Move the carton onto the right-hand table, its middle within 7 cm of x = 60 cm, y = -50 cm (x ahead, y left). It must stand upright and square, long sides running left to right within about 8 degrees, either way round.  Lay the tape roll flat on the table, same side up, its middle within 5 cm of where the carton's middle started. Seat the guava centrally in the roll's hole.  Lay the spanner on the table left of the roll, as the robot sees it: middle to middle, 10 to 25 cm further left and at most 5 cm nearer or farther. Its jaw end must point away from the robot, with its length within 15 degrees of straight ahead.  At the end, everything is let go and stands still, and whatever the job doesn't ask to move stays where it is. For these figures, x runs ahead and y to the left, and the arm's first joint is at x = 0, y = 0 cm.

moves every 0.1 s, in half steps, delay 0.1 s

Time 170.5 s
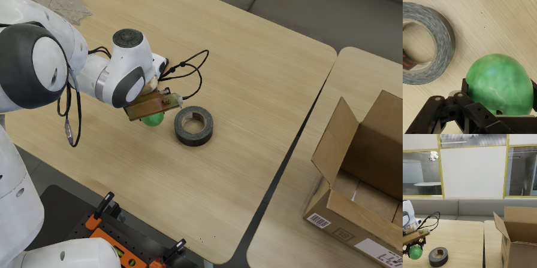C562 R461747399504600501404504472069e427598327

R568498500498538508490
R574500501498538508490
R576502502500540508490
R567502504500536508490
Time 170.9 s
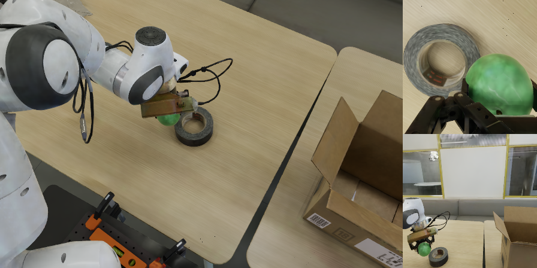C562 R474746399504600500401504490069e431599328

R571508505500538508490
R573512505500538508490
R563514504500534508490
R545538504498526508490
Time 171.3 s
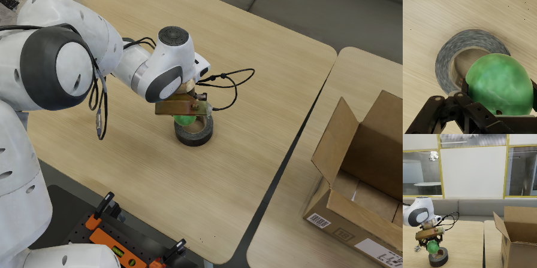C562 R487747399504600501400504508069e435602331

R528558505498520508490
R509562506500514508490
R496558507500508508490
R490544508502506509490
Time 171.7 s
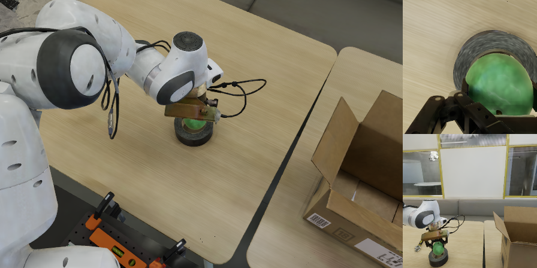C562 R493753398504600499401504517069e437607334

R489530510502504507490
R491518510504504507490
R491512510504502507490
R492510506504504507520
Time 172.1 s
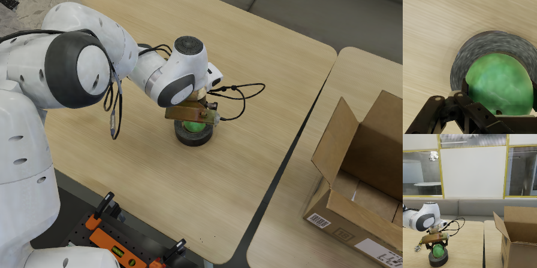C562 R493757399503600498402503517069e438610336

R493508504505502505520
R493506504505502505520
R491506504505502505514
R493504504503500505505
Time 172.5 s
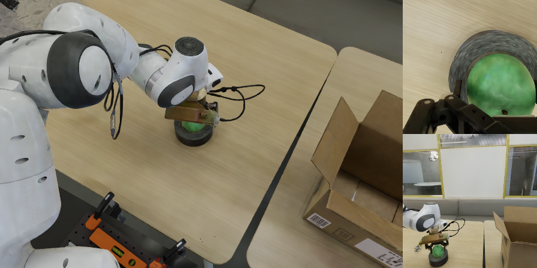C562 R493757399502600499402502519086e438610337

R497502503
hold
hold
hold
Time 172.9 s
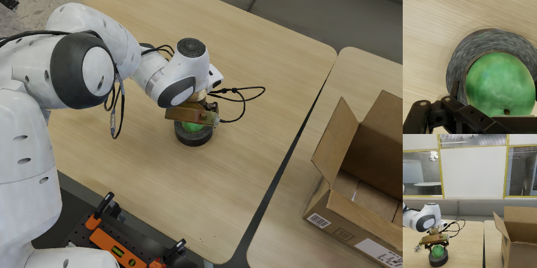C562 R492758400500600500402500519089e439611337

hold
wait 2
R499480498
R499460498
R499432498
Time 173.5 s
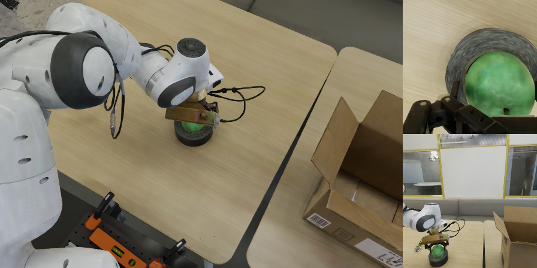C562 R492758400500600500402500518089e439610336

R498408493
R493394488
R489390480
R487416472495502503500
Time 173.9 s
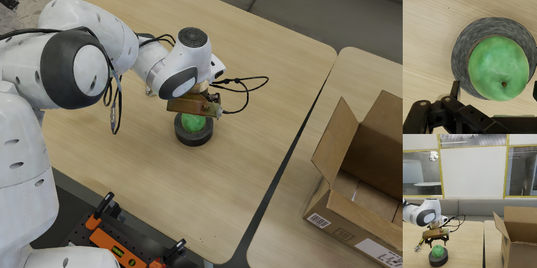C562 R494749403501600502401500517089e438606334

R484444467494504500500
R485470465492504500500
R486484465492504500500
R488488468492504500500
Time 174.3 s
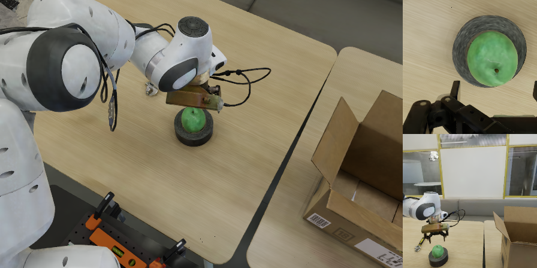C562 R493741403500600503401500517089e437602331

R491486471492504500500
R492484477494504500500
R493484486
R496488493
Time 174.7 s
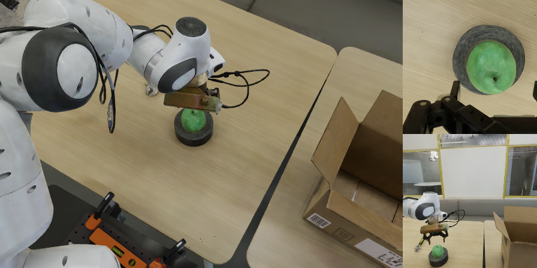C562 R493741400500600500402500518089e436601330

R499494498
hold
R502504501
R501506502
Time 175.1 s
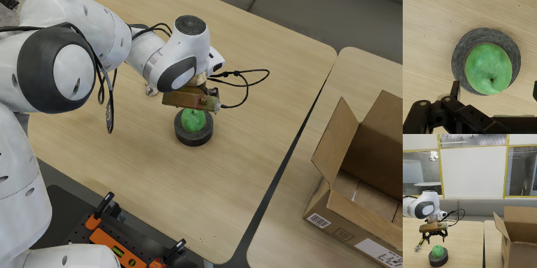C562 R492739399500600500402500519089e436599329

R501504502
R503504503
R503504503
R503504503
R503504503
R503504503
R503504503
R503504503
R503504503
R503504505
R503504505
R503502505
R503502505
R501500504
R501500504
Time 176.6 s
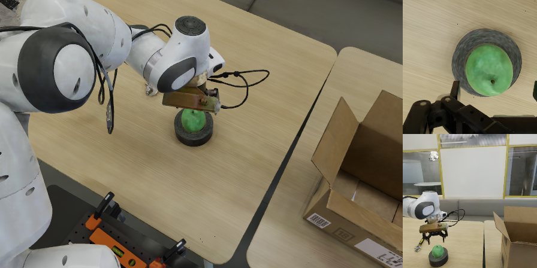C562 R492740399500600499402500519089e436599329

hold
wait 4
R497500510e499504502
R488502538e499514512
R474504576500502500500e498530524
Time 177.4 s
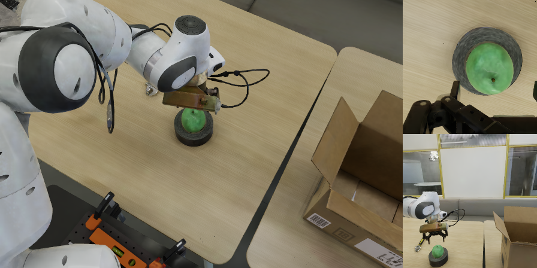C562 R492740400500600500402500518089e436600329

R454508616500506500500e498550539
R436514646498508499500e497570551
R421522665496510499500e499590560
R410526673496512499500e502604563
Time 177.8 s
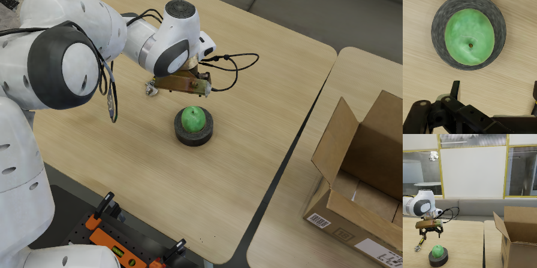C562 R485739416500600502402500520089e436605333

R406530667494516500500e504616563
R407530655496518501500e507620558
R414528636496518499500e509618550
R426524615496518499500e510610542
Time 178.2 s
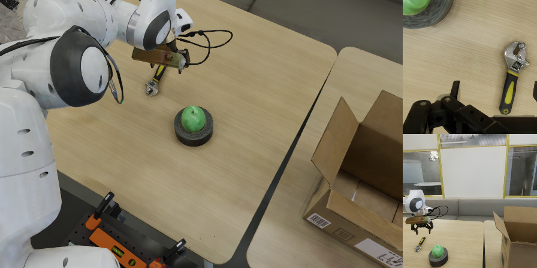C562 R469742440500600501403500526089e435618340

R443518588496516499500e510594532
R463514561498512499500e508572523
R482508537498508499500e508548515
R491506516496506499500
